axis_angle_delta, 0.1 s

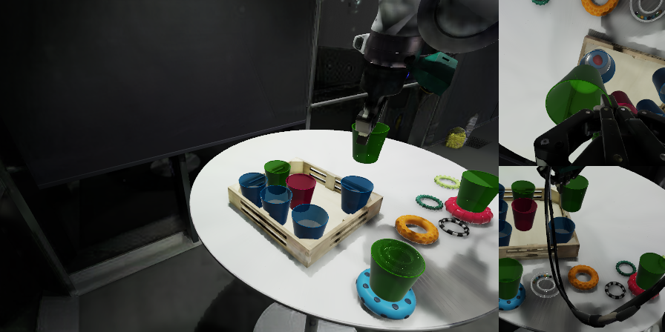R 609 85 218, 16 -7 -99, -36 92 -12, 4. Camera 286 563 448, 76 -42 -49, -51 -86 -4

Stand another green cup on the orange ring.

position: -5.1 -1.4 -0.9; rotation: 0.23 -0.53 -0.82 3.7; gripper: 0.0
